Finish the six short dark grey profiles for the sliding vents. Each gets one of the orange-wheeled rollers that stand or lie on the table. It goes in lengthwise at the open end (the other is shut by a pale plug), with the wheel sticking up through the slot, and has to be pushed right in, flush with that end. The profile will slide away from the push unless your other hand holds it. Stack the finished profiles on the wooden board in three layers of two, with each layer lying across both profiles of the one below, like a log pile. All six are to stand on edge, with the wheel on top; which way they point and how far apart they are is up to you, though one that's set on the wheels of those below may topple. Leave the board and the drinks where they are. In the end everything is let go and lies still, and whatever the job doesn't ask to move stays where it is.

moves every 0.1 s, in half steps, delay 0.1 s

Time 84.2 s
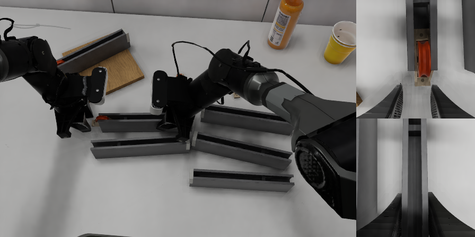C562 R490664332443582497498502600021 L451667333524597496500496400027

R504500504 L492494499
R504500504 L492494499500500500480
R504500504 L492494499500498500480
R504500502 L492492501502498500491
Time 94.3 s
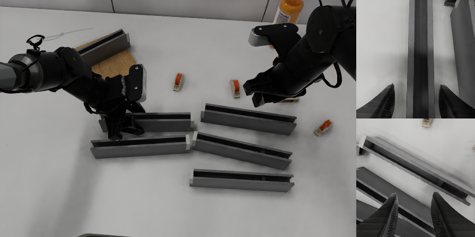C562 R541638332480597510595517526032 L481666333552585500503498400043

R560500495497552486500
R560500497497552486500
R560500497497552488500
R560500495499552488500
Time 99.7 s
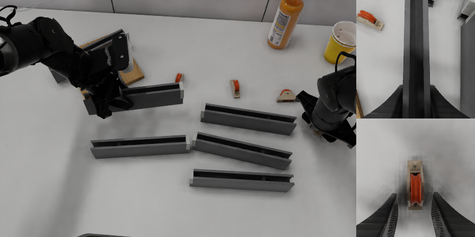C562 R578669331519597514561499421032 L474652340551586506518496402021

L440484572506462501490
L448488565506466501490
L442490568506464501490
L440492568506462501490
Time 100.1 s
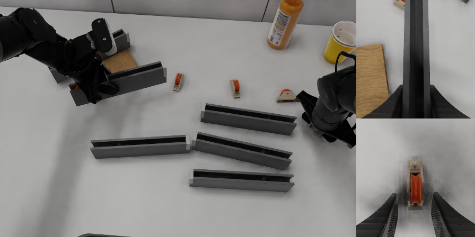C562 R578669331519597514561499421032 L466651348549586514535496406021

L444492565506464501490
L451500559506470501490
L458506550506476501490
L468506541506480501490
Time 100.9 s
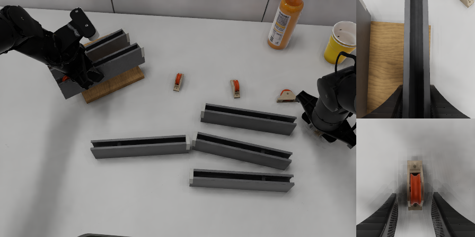C562 R578669331519597514561499421032 L456656359544587524555496416021

L491508513506496499490
L491508511506496499490
L491510511506496501490
L491506511506496501490
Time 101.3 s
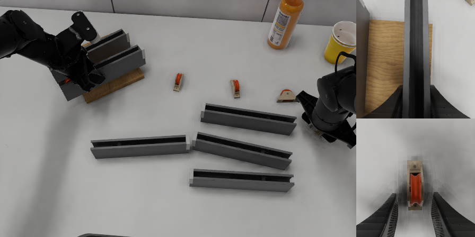C562 R578669331519597514561499421032 L456658359544586525555496416021

L491502511506496501490
L493496511504496502490
L493494511504496500490
L491494511504496500490
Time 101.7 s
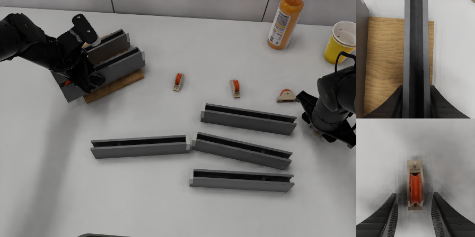C562 R578669331519597514561499421032 L456659359544586525555496416021

L491492511506496501490
L493490511506496501490
L493490511506496499490
L491490511506496499490
L491490511506496501490
L493490511506496501490
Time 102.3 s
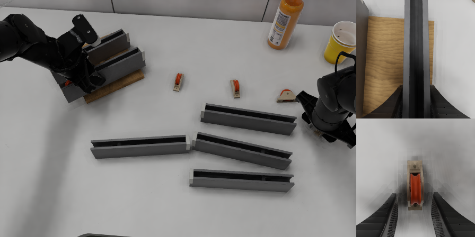C562 R578669331519597514561499421032 L456660359544586525555496417021

L491492511504496502490
L491492511506496501490
L491490511506496501490
L491492511506498501490
L491492509
L491492509
L491492509
L491490511
L491490511504496502490
L493492509
L493492509
L493492509
L493492509
L493492509
L495492509
L497492506
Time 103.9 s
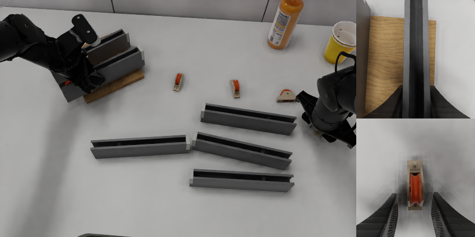C562 R578669331519597514561499421032 L456660359543586526556497417021

L498492504
L498492504
L498492504
L498494504
L500498504
L500504504
L500510502
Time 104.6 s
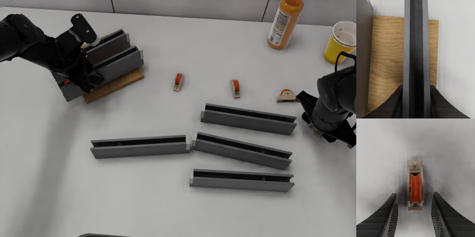C562 R578669331519597514561499421032 L455660360543586527556498417021

L500510502
L502514500
L502520498
L502522498
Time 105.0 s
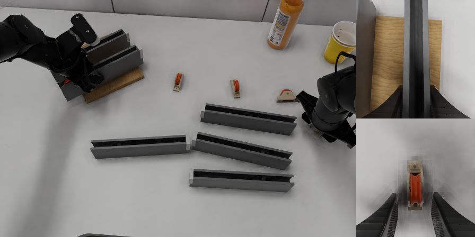C562 R578669331519597514561499421032 L455661361543586528556499417021

L502524496
L502522496
L502522498
L502522496
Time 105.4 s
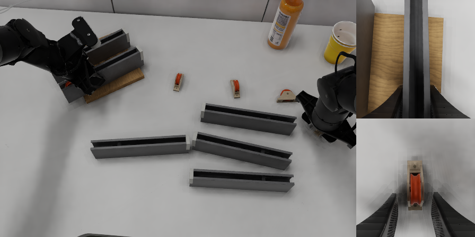C562 R578669331519597514561499421032 L455662361543586529556499417021

L501524494
L499522492
L500500500500500500490
hold
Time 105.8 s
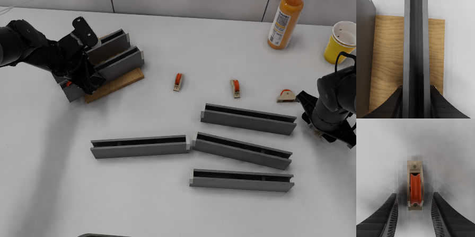C562 R578669331519597514561499421032 L456663361543585530556500417021

hold
hold
R500500500500500500468 L500504498500500500522
R500500500500500500468 L500502498500500500522
R500500500500500500482 L500502498500500500518
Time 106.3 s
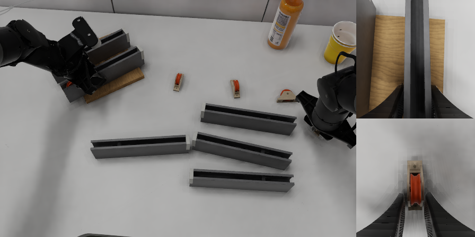C562 R578669331519597514561499421016 L456663362543585530556500417032

R500500500500500500488
R500500500500500500488
R500500500500500500488
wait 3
R500482500 L500488498
R500466500500496500490 L500472498
R500430500500490500490 L502438498
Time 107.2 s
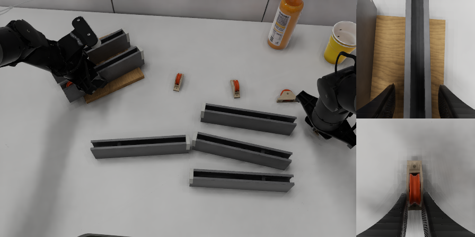C562 R578668331519597514561499421013 L455662362543585530557501418042

R500396500500484502490 L500410500
R500394496500474502490 L519408488498508500500
R497406492498468502490 L538420474498514498500
R495442484498464502490 L559454461496522498500
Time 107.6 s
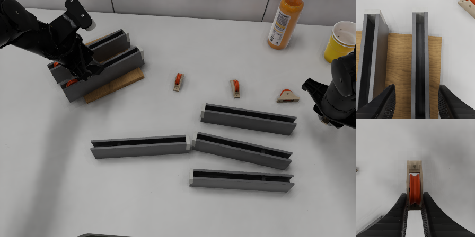C562 R578655332518597517569500428013 L456649362544584532557502418042

R494468482498464502490 L576480451496526498500
R494484480498464504490 L584494446498528498500
R495492484498476502490 L557498461498520498500
R495492488500476504490 L557500461498520498500
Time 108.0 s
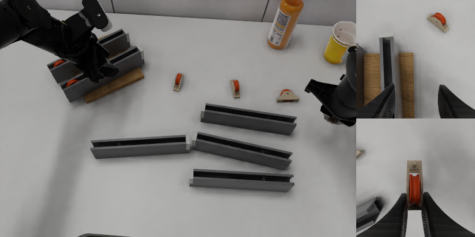C562 R577650329513598517581499442013 L467644356548584525546500411042

R493492489502474504490 L564502456498520496500
R493492487502468504490 L578502449498524496500
R493494491502476502490 L562502458498520496500
R493494491502476502490 L562500458498520498500
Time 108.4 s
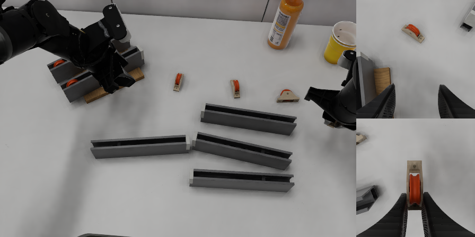C562 R577650327510598518589500454013 L476644350552583520537499407042

R493492489502474504490 L566500456498522498500
R493492485502468504490 L578502449498526496500
R495492490502476504490 L559502461498520496500
R493492491502474504490 L561502462498520496500
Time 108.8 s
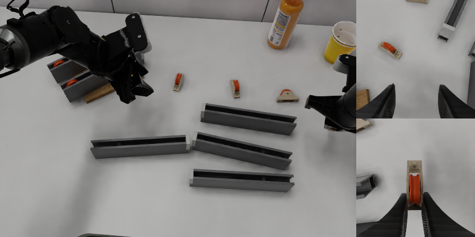C562 R576650325506598519594501467013 L486644344555582515527499404042

R493492489502472504490 L566506458498522498500
R493492487502468504490 L580506451498526498500
R493492491504476504490 L561506460498520498500
R493492491504476504490 L561504460498520496500
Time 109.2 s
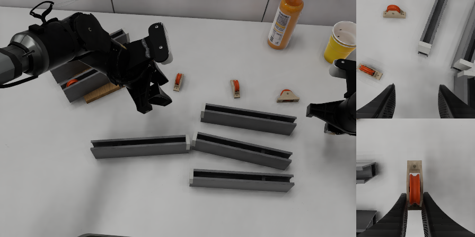C562 R575650323501598519598502482013 L496644338558581510517500401042

R493492489504474504490 L566504458498522496500
R493492487502468504490 L580504451498526496500
R493494491502476502490 L561506458496520498500
R493494491502476502490 L561506458496520498500
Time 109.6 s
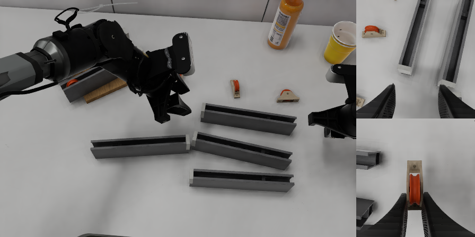C562 R575650321497598519600504496013 L506644332560580504507500400042

R493494487502474502490 L564506456498522498500
R493492485502468504490 L578504449498526498500
R493492489502476504490 L560504456498522498500
R493492487502474504490 L560508456496522498500
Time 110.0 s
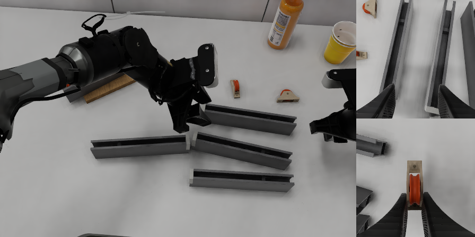C562 R574650319494598518599504510013 L516644326561579498496500400042

R490494483500470504490 L564512456496522498500
R490494481500468504490 L568512454498524498500
R490494477500462504490 L556532457498524498500
R488494473498456504490 L543548464498522498500
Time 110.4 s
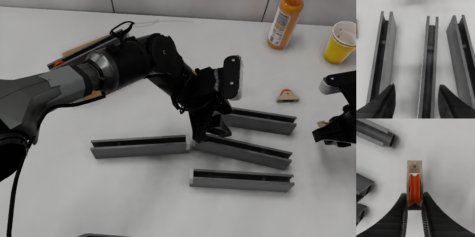C562 R573650317490598518596505526013 L526645321562578491486500401042

R490494479498466504490 L524542476496516500500
R488494477498464504490 L515538485498510500500
R488494473501460506490 L509532491498508498500
R487494469501450506490 L507522493500506498500
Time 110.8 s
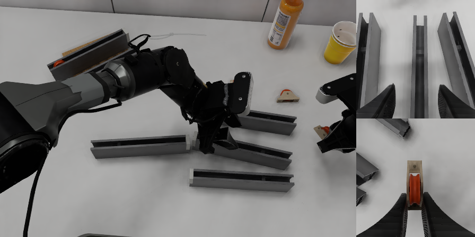C562 R573650315485598515589506545013 L529651318561578485479498402042

R487494469499448506490 L505518493
R485494469499448506490 L502512496
R485494469499448506490 L502510496
R485498471499452506490 L502510496
